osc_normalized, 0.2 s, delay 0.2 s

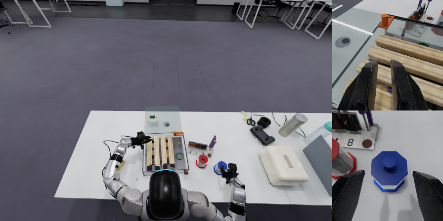R 192 -372 132, 76 -12 -63, -16 -99 -2, 50. L 383 87 162, 37 -85 -38, -91 -41 1, 13. Camera -108 13 1027, 65 -3 -76, -3 -100 2

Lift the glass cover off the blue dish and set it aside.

[-0.002, -0.001, -0.005, 0.000, 0.000, 0.000, -0.17, 0.000, 0.000, 0.000, 0.000, 0.000, 0.000, 0.72]
